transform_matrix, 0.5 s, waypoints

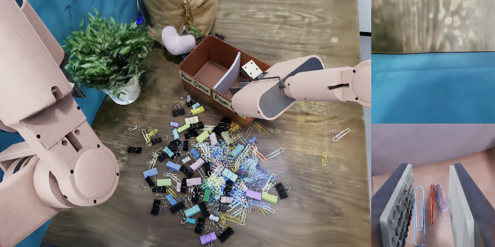R 615 123 59, 41 49 -77, 76 -65 -1, 19. L 423 412 211, 0 -1 -100, -100 1 0, 82. Camera 267 121 592, 40 18 -90, 21 -97 -11
right matrix: 0.505 0.761 0.407 0.615 0.583 -0.648 0.489 0.123 0.636 -0.010 -0.772 0.059; gripper: 0.019
left matrix: -0.010 -1.000 0.000 0.423 -1.000 0.010 -0.006 0.412 0.006 0.000 -1.000 0.211; gripper: 0.082

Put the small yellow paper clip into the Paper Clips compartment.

right matrix: 0.778 0.482 0.404 0.576 0.265 -0.833 0.485 0.059 0.570 -0.270 -0.776 0.144
left matrix: -0.011 -1.000 0.000 0.423 -1.000 0.011 -0.006 0.412 0.006 0.000 -1.000 0.211
